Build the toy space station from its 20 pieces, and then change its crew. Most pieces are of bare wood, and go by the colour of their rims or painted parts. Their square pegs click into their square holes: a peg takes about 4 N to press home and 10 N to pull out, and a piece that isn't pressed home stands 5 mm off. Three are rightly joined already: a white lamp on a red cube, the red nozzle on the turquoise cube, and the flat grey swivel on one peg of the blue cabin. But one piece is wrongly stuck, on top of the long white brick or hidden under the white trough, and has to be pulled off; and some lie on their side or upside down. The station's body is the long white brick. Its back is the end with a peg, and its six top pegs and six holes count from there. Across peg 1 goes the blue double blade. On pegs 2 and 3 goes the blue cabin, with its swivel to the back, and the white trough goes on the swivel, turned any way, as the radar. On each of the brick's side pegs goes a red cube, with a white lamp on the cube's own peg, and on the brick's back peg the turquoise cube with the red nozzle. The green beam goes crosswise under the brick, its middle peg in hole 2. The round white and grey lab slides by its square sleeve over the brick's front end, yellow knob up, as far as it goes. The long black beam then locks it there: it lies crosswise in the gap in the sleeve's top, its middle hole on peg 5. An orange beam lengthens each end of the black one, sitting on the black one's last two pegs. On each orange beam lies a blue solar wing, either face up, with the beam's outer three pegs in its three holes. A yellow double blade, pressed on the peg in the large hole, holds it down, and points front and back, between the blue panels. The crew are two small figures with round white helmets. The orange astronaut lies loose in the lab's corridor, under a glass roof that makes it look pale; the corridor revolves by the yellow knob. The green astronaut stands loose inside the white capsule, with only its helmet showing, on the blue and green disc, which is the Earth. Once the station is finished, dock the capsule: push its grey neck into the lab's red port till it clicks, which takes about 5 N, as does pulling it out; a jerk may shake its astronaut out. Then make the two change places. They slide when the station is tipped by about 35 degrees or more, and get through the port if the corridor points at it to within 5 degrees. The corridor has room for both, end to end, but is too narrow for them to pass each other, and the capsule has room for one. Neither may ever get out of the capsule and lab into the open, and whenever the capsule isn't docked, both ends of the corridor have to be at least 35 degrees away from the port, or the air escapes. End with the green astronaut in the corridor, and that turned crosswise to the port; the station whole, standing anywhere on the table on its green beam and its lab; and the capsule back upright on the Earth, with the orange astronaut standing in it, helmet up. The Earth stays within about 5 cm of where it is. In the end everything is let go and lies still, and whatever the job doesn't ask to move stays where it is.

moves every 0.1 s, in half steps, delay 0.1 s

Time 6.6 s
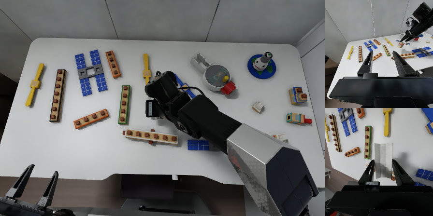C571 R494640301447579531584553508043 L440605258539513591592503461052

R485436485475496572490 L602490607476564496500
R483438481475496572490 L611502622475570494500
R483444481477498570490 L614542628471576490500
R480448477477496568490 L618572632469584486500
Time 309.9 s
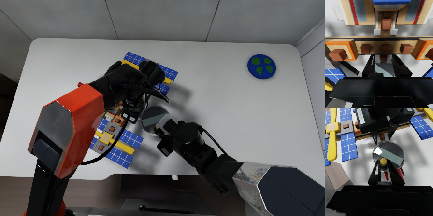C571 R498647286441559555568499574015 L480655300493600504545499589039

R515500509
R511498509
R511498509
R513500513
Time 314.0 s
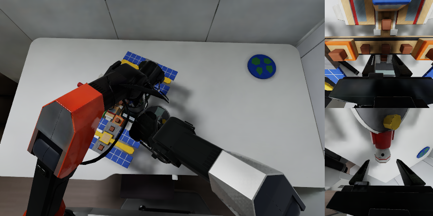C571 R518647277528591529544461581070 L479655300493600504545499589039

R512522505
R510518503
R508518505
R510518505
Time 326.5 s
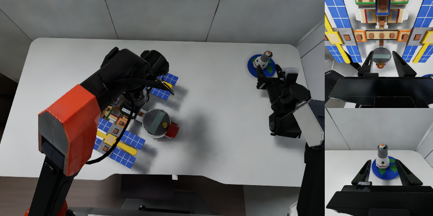C571 R604655346500514599600500500063 L481643301491599505546500589051

hold
hold
hold
hold
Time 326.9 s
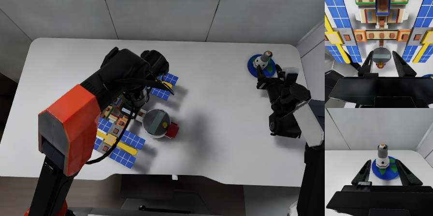C571 R604655346500514599600500500063 L481643301491599505546500589051

hold
hold
hold
hold
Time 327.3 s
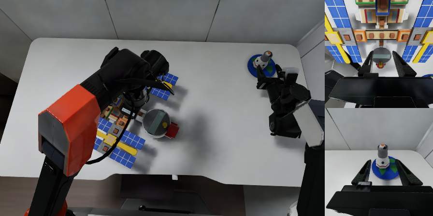C571 R604655346500514599600500500063 L481643301491599505546500589051

done
